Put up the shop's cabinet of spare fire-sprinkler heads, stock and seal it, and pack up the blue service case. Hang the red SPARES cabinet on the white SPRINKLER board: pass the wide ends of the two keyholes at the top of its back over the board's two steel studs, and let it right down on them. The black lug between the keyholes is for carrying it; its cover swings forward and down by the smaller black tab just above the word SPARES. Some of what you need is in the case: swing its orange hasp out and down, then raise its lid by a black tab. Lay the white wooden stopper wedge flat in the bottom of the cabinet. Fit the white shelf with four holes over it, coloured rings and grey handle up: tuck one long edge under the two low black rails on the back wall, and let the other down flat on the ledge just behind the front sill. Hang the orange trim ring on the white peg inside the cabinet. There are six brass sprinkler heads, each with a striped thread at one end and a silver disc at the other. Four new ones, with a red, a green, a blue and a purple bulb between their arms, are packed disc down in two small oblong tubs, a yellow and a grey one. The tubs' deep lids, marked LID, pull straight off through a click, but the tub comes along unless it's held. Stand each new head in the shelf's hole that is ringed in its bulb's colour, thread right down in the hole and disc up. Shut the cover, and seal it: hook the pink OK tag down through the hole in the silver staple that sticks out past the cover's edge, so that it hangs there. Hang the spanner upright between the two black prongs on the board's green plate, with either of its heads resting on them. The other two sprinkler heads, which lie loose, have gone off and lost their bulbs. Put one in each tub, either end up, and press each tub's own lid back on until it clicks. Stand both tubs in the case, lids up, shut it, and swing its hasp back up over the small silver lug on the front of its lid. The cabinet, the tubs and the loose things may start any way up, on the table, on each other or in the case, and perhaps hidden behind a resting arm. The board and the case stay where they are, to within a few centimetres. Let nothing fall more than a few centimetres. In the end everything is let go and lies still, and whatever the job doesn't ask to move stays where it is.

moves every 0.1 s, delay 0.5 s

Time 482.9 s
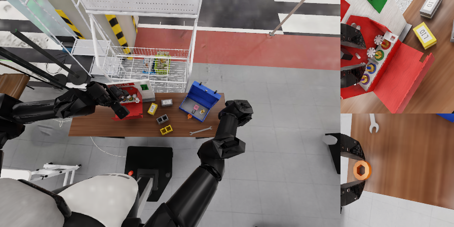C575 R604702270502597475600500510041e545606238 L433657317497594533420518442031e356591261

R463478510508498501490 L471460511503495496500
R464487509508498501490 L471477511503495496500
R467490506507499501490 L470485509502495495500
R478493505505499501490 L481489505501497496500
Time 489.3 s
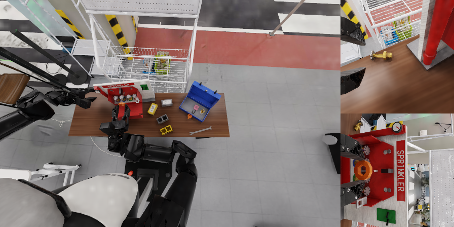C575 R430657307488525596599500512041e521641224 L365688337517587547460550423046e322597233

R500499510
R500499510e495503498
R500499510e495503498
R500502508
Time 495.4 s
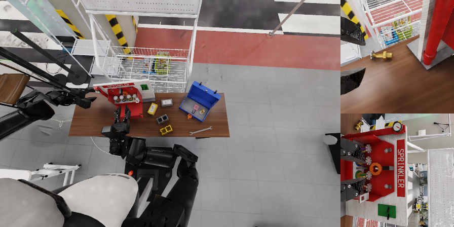C575 R435654300489522597599499512031e526642216 L365688337517587547460550423046e322597233

R508523480504500501500e507503470
R504528481502499500500e502505472
R497531487501500500500
R489532492503500500500
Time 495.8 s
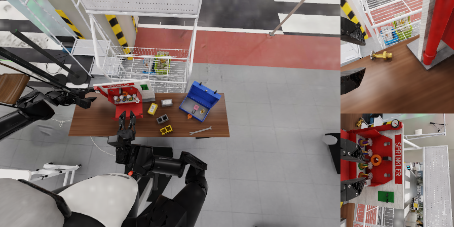C575 R444650293489519597599500512031e534640209 L365688337517587547460550423046e322597233

R485534491
R485533492501499500500
R484531494502500501500
R485530494502500500500
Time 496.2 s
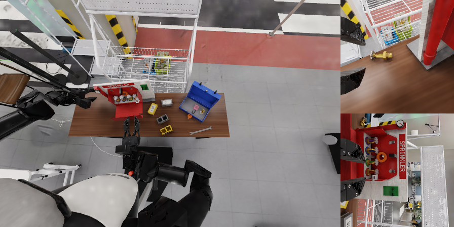C575 R447657286489512599599500511031e536641200 L365688337517587547460550423046e322597233

R490520496
R492516497
R491514497501500501500
R491514496
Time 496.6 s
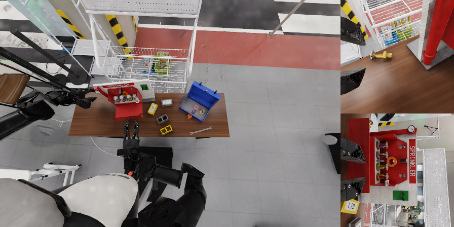C575 R441670283488509599599500512031e530645197 L365688337517587547460550423046e322597233

R493513497501499500500
R494509498
R495508499
R495506499
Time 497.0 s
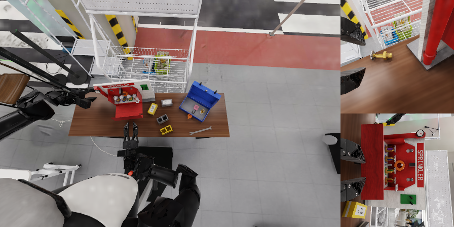C575 R438677282489507599599500512031e524648196 L365688337517587547460550423046e322597233

R495507498
R495507498501500501500
R495505499
R497503499
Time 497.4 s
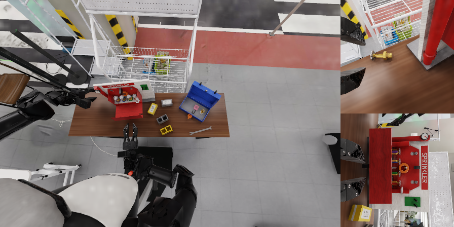C575 R436682281488506599599500512031e520649195 L365688337517587547460550423046e322597233

hold
hold
hold
hold
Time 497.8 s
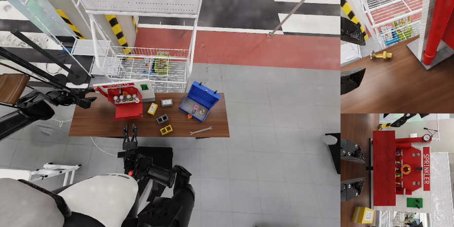C575 R435684280488505599599500512031e518650195 L365688337517587547460550423046e322597233

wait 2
R496502515
R493503529
R497499527
R499498519
R499500516
R500499512501501500476
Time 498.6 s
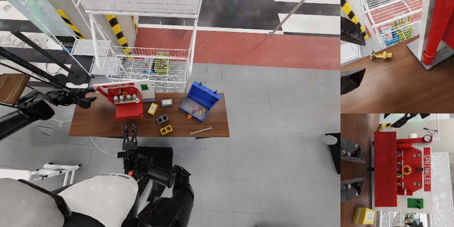C575 R433686281487506599599500513031e516650196 L365688337517587547460550423046e322597233

R501499505501501500476
R501499502500500499484
R500498502
R500498502
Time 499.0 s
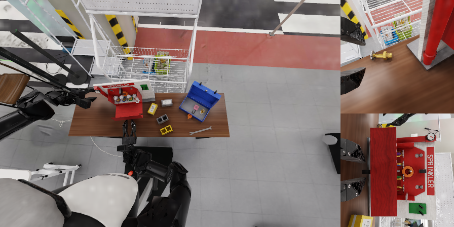C575 R432686290488505599599500512031e514651199 L365688337517587547460550423046e322597233

R500498501
hold
R500483502496500500500
R500468502492500499500
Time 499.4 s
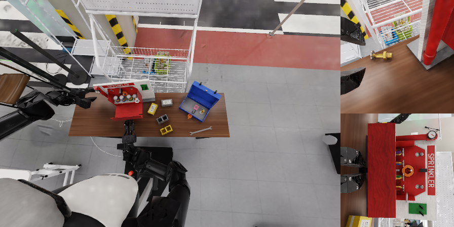C575 R432686291488505599599500512010e513651200 L365688337517587547460550423046e322597233

R499458508491500500500
R498458513491501501500
R498459520492501501500
R498463524492500500500
R497470526493500500500
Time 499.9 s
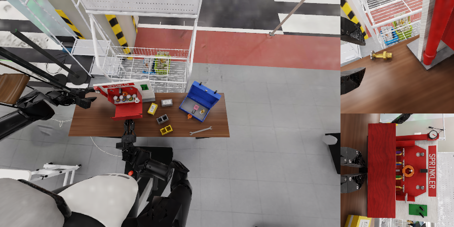C575 R432681291488513598599499512010e516650202 L365688337517587547460550423046e322597233

R497475526494500500500
R498483523495500500500
R498487520496500500500
R498492515497501500500
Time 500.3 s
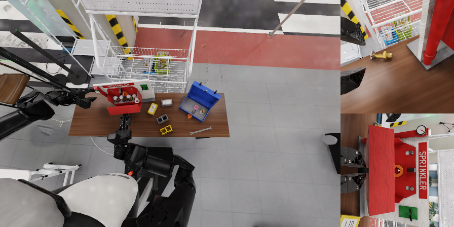C575 R431668297489528595599499512010e519647208 L365688337517587547460550423046e322597233

R499494512498501500500e490501505
R499496510497500500500
R499497509
R499497510498500500500
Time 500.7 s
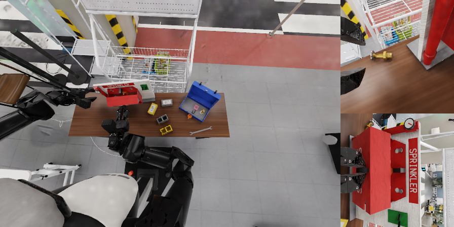C575 R430662307489537592599500512010e517646215 L365688337517587547460550423046e322597233

R499498510497500499500
R499499506
R500499502
R500500500500500500514
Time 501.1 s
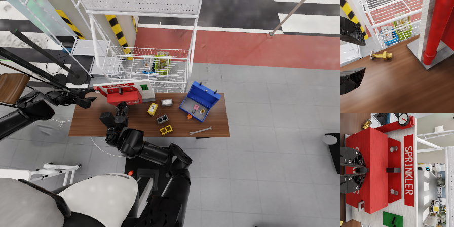C575 R430660311489540591599500512010e514645218 L365688337517587547460550423047e322597233

R500500500500500500514
R500500500500500500511
R500500500500501500505
hold
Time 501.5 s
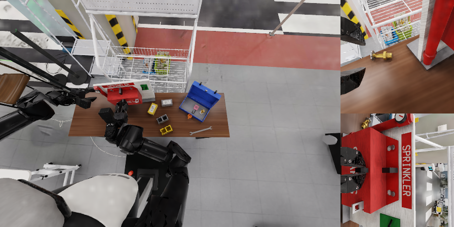C575 R429660313489542590599500512010e512645221 L365688337517587547460550423047e322597233

hold
hold
hold
R501497491
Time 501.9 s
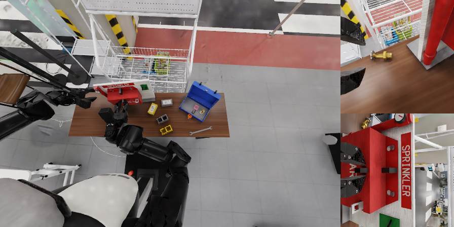C575 R429660313489542590599500512022e512645220 L365688337517587547460550423047e322597233

R502494485
R501495483
R501499490
R500499491
R501499491
R501499490
